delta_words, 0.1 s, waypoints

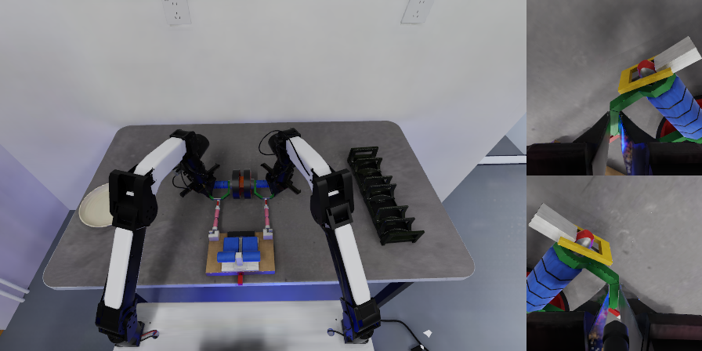R 41 755 551, -19 97 -12, 69 4 -73, 8. L -196 754 544, 20 97 -13, 65 -3 76, 8. Camera 815, 0 76 64, 100 0 0

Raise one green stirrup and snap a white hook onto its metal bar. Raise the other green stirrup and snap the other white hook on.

R left 1 up 1 near 6 tipnear 1 close 8 L left 2 up 1 near 7 tipnear 1 close 8
